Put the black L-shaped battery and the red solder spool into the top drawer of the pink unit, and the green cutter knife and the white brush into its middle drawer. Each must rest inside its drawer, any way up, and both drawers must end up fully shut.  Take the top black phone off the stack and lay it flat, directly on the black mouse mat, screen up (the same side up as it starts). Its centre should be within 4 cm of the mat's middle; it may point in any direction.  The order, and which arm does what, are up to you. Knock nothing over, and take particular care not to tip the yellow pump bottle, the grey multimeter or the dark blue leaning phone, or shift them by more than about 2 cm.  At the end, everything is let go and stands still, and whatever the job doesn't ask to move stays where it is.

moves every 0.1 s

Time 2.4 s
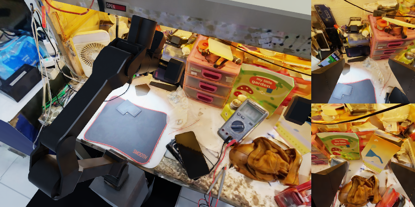C553 R606611321538563568588499452086 L505610373540561568586502449086

L504503499499498495460
L508505499498495491460
L513509498496492484460
L517511496496490479474
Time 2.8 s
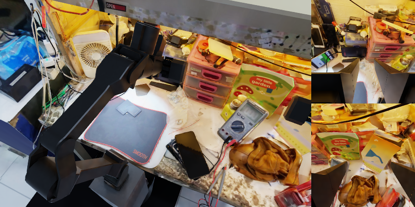C553 R606611321538563568588499452086 L509613372544557570589486456026

L519514496494489475500
L520514496493490474500
L520514498493490474500
L522514498493491474500
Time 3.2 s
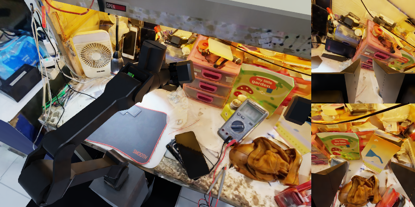C553 R606611321538563568588499452086 L517619372552546572583452471023

L523512499493491473500
L524511500492492473500
L526512501492493473500
L527512502492493473500
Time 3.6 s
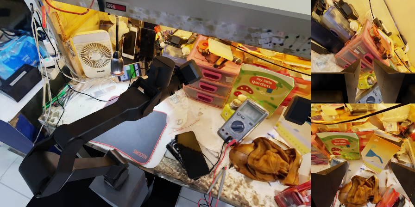C553 R606611321538563568588499452086 L527624372558533575562423486023

L529511503493494472500
L530510505493494472500
L530510506493495473500
L528510506493496474500
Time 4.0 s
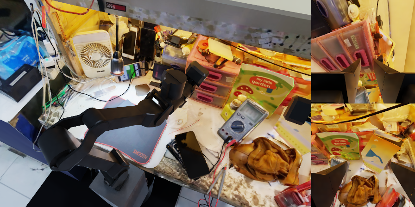C553 R606611321538563568588499452086 L539628374561516577529404497023

L524508504494498478500
L520507503495499482500
L514504503497499487500
L510502502497500491500
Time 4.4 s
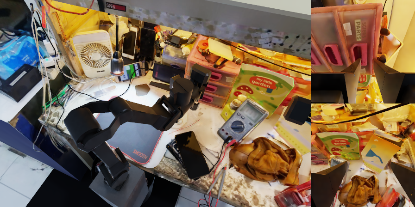C553 R606611321538563568588499452086 L547631376563506578506400503023

L506501501498500495500
L503500500
hold
hold
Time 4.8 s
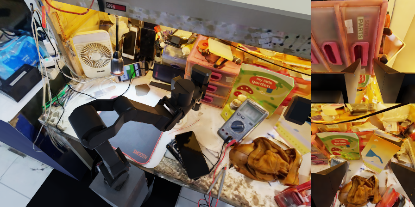C553 R606611321538563568588499452086 L548632376563506578503400504023

hold
L501499501
L502500503
L503500504501500501500
L503500504
L502500503
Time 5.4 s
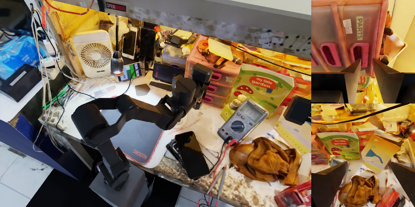C553 R606611321538563568588499452086 L548632378562506578504400504023

L502501502
L503500503
L503501503
L503500503
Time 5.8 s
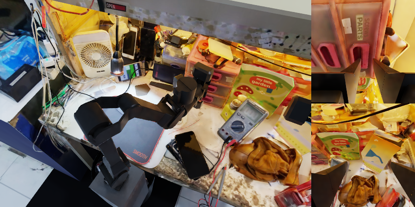C553 R606611321538563568588499452086 L549632379562506578504400504023

L502501503
L503501503
L503501503
L502500502
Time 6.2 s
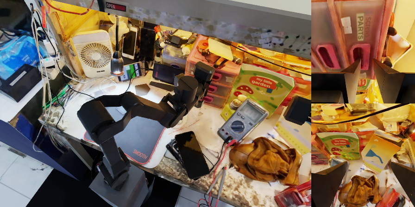C553 R606611321538563568588499452086 L550632380562506578504400504023

L502499502
L502500503
L503500503
L503500503
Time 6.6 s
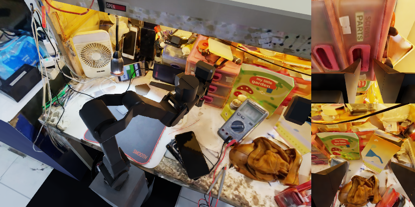C553 R606611321538563568588499452086 L551632381562506578504400504023

L503500503
L502501504
L500500500
L500500500
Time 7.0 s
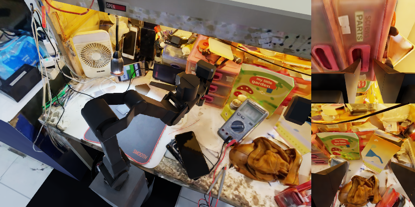C553 R606611321538563568588499452086 L552632382563506578504400504023

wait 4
L500501500500500500495
L500500500500500500495
L500500500500500500490
L500500500500500500492
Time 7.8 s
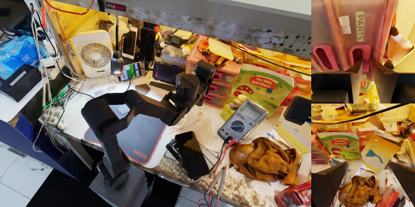C553 R606611321538563568588499452086 L552632382563506578504400504011

L500499500500500500495
L500500500500500500495
L500500500500500500495
L500500500500500500495
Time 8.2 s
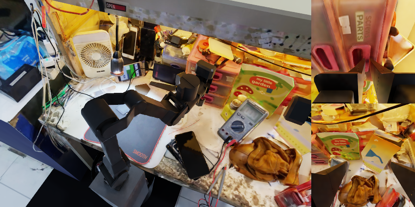C553 R606611321538563568588499452086 L552632382563506578504400504006

L500500500500500500495
L500500500500500500495
L500500500500500500505
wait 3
L496500491499502500500
L491500482498504501500
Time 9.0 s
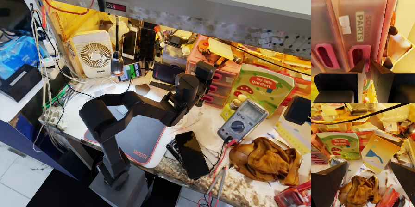C553 R606611321538563568588499452086 L551632379564506577505400505006

L486501474498505502500
L485501469498506502500
L484502467498507502500
L484502467497507503500
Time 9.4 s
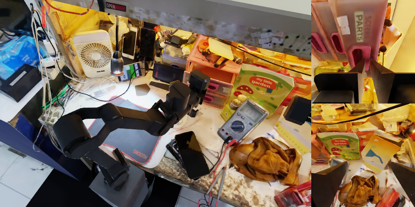C553 R606611321538563568588499452086 L545632367570510571508401507006

L484501467497507503500
L484501468498507502500
L485501469498507502500
L485501471498507503500
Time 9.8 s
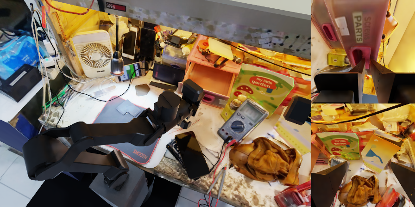C553 R606611321538563568588499452086 L539632354576515564512401510006

L489501477499505502500
L492501483499504501500
L496501491
L499500496
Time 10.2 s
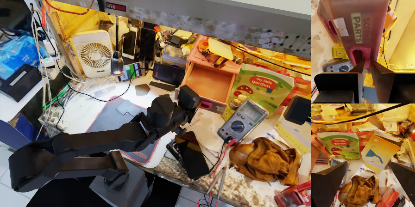C553 R606611321538563568588499452086 L537632348578517560514401510006

hold
hold
L500500500500500500521
L500500500500500500521
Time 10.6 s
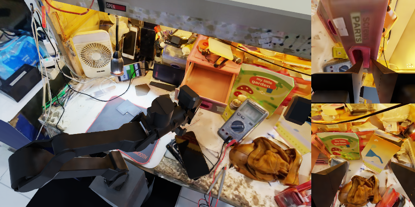C553 R606611321538563568588499452086 L537632348578517560514401510021

L500500500500500500513
hold
hold
hold
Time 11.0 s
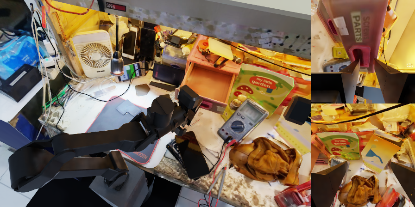C553 R606611321538563568588499452086 L537632348578517560514401510027

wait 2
L494499496
L488498493500499501500
L481502493501498506500
L476504496502497511500
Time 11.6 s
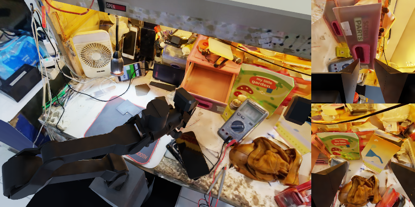C553 R606611321538563568588499452086 L531632345577520561518402509027

L468508500502496519540
L462509503503495525540
L457513506503494528540
L456515507502494529522
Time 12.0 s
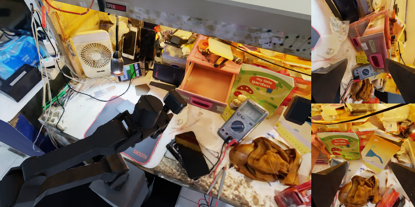C553 R606611321538563568588499452086 L516637346561543566550414510079

L458519511500493529508
L459520515500492529500
L460525519498491529500
L461528522496490529500
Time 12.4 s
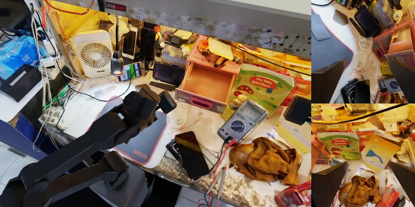C553 R606611321538563568588499452086 L499645352532563570577440519082

L462531525492490527500
L461531526490490526500
L460532527486490524500
L460533527484489522500
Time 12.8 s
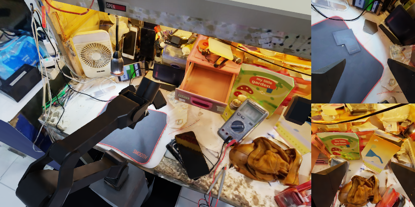C553 R606611321538563568588499452086 L483659362497581559589476538082

L464528525483484515500
L470524522484480510500
L478517518489480506500
L484512513492482504500
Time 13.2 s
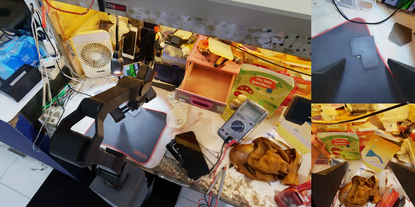C553 R606611321538563568588499452086 L472668370474589538578497562082

L489508508494487502500
L493505506496490500500
L497502503498495500500
hold
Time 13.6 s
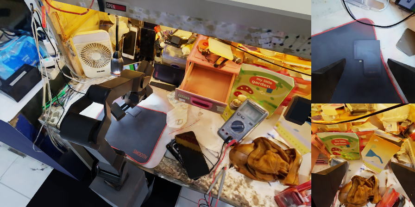C553 R606611321538563568588499452086 L470670372469590530570500571082

hold
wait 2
L497505505
L494510510
L493513511500499500500
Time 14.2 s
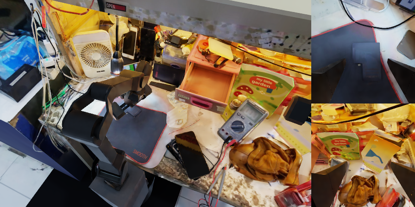C553 R606611321538563568588499452086 L468672374469590530570500571082

L494514509
L495512506
L496511503
L498507501
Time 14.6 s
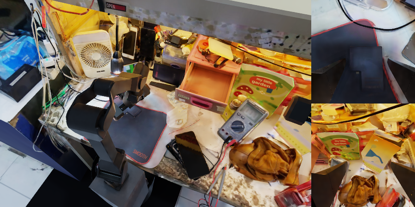C553 R606611321538563568588499452086 L467677376469590530570500572083

L499503500
hold
hold
L500502500
L500503500500499500500
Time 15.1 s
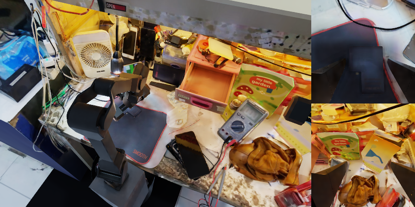C553 R606611321538563568588499452086 L466678377469590530570500572083

L500504499
L500504500
L500500500
L500500500
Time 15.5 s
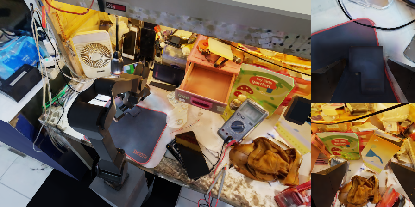C553 R606611321538563568588499452086 L467678377468590530569501572083

L500500500
L500499499
L500498499
hold
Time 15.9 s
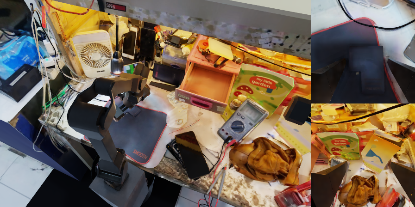C553 R606611321538563568588499452086 L467678376469590529569501572083

hold
hold
hold
L500499501501500500494
L500500500501500500494
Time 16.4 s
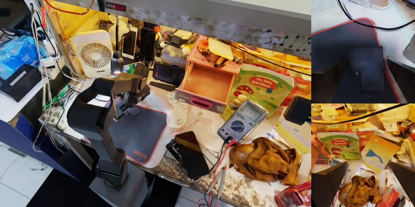C553 R606611321538563568588499452086 L467678376469590530569500572077

L500500500500500500488
L500501499500500500488
L500500500500500500488
L500500500500500500488
